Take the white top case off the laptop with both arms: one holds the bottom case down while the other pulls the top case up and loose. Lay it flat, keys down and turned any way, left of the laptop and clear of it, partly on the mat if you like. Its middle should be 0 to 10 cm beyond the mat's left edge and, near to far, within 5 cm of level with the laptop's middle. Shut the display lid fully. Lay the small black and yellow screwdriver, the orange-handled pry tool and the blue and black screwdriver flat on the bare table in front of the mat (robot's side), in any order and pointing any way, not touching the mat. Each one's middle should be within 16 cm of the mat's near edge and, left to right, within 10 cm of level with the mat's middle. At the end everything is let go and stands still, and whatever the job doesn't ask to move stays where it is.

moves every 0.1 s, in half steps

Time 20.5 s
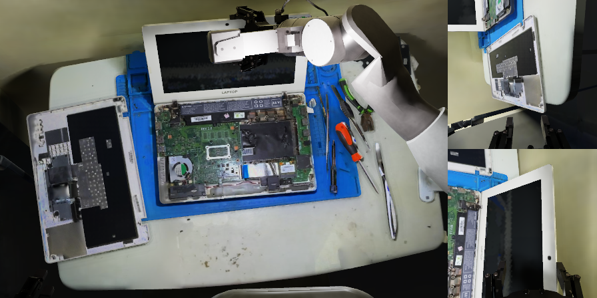C574 R503746370447578535492455589070e595705289 L423770265519554582506583444039e450692155

R507484388512496501500 L501492494
R510494382510498501500 L500496498
R511510376
R511522376500496500500
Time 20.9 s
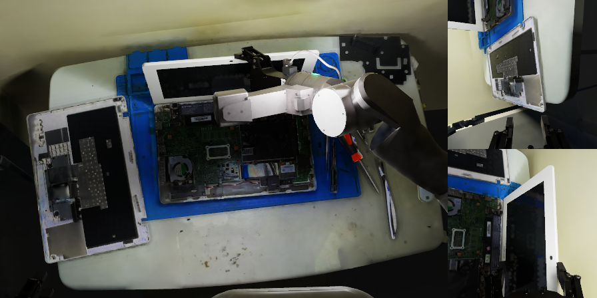C574 R505741349446573542493446584071e608708278 L423769264519554582506583444039e450691155

R510536378498496500492
R512546381494498497492e533520429
R512560385488498497480e525520432
R507564390484498498484
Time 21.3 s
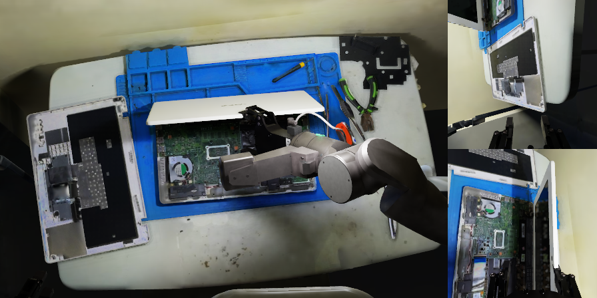C574 R508747327446574541491447584058e615711265 L423768264519554582506583444039e450691155

R510576404476500498478
R509586412470498497485
R507596430468500497487
R506604442466500497494
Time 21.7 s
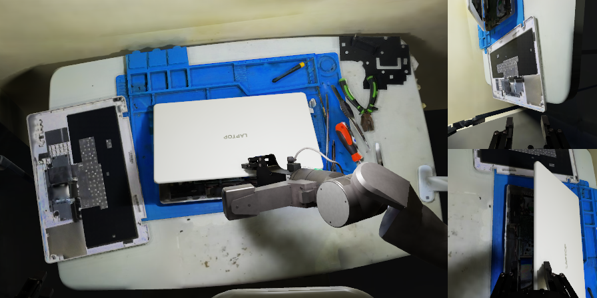C574 R509766310447581525490465593033e616714257 L423768264519554582506583444039e450691155

R504594458474500497500
R503580470482500496500
R500558480490500499500
R497544488e488516481
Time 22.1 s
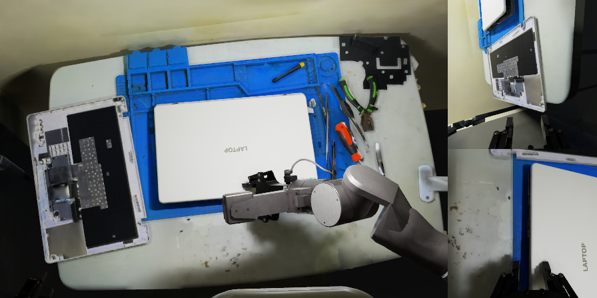C574 R510779306448584517490475596032e614716255 L423768264519554582506583444039e450691155

R499528490e489514485
R499520492
R498510496
R498504496
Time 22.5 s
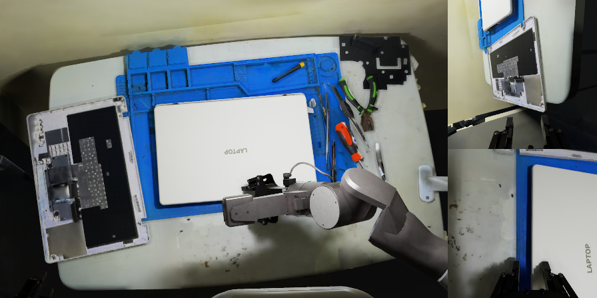C574 R510783305448584516490475596032e613717253 L423768264519554582506583444039e450691155

R500504496
R500504496
R500504496
R500504496
R500504496
R500504496
R500486496
R500468496
R504446517500496500500
R510436539502492500500
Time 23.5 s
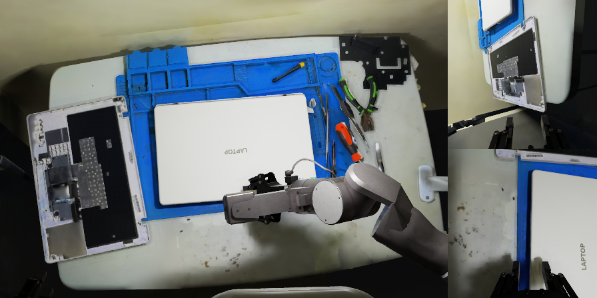C574 R511777306449585513488478597032e614716256 L423768264519554582506583444039e450691155

R528454583506484499500
R539478611508476497500
R553494630509478495495
R551492628507478495495
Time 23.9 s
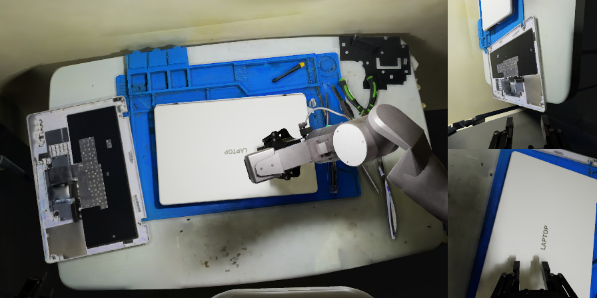C574 R518774322448585508473475593030e614711265 L423768264519554582506583444039e450691155

R551492630507478495494
R545490627506476497500
R546492625504476496500
R544492625504478496500
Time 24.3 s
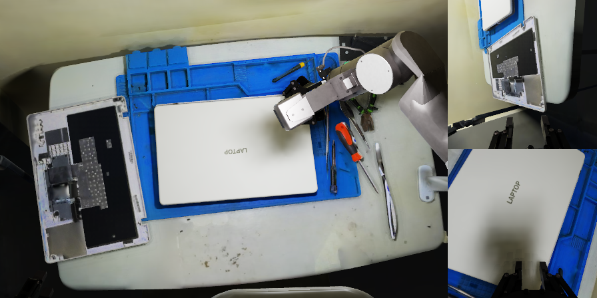C574 R529774349450587499453474584025e605706282 L423768264519554582506583444039e450691155

R542490621504486498500
R541490613502492498500
R528490583
R516490560
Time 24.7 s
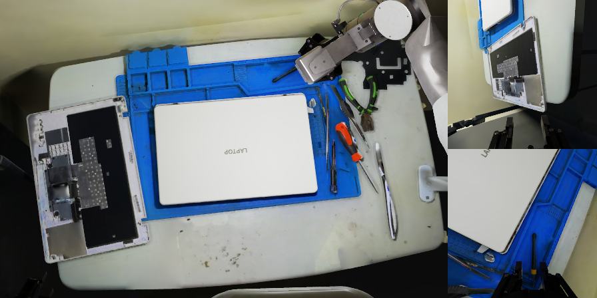C574 R537773368451587497448473581025e593700294 L423768264519554582506583444039e450691155

R505494529e481474524
R499494512e501484510
R502496504
R502496504
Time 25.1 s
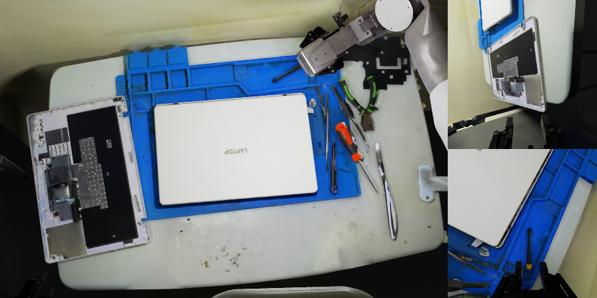C574 R537773370452588497448474581025e590697297 L423768264519554582506583444039e450691155

R500496502
R500496502
R498496502
R498496502
R498496502
R498496502
R498496502
R498496502
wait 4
R490514499
R478528496
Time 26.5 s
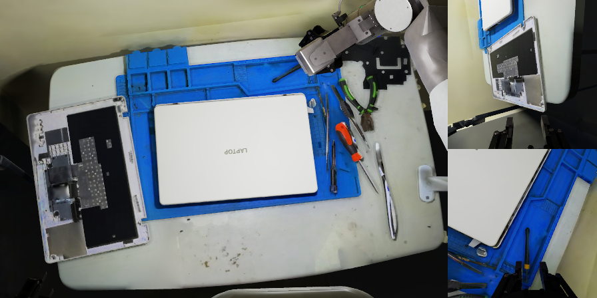C574 R537773371451587498448473581025e590697297 L423768264519554582506583444039e450691155

R469538491
R467542489500500500500
R475538489
R485534492
